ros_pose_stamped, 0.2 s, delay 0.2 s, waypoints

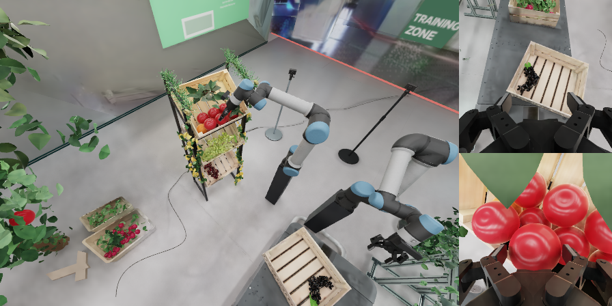R 350 -736 793, 33 -41 -85, -91 -37 -18, 85. L 390 407 541, 56 -11 -82, 3 -99 15, 85. Camera 988 -97 1559, -45 -41 -79, -67 74 0
right_pose: {position: {x: 0.3502, y: -0.7356, z: 0.7930}, orientation: {x: 0.784, y: -0.556, z: 0.266, w: 0.074}}
right_gripper: {position: 0.0847}
left_pose: {position: {x: 0.3902, y: 0.4072, z: 0.5411}, orientation: {x: 0.953, y: 0.038, z: 0.294, w: 0.068}}
left_gripper: {position: 0.0848}

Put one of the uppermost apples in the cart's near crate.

right_pose: {position: {x: 0.3515, y: -0.7373, z: 0.7860}, orientation: {x: 0.785, y: -0.557, z: 0.263, w: 0.073}}
right_gripper: {position: 0.0446}
left_pose: {position: {x: 0.3911, y: 0.4075, z: 0.5413}, orientation: {x: 0.953, y: 0.042, z: 0.292, w: 0.070}}
left_gripper: {position: 0.0850}
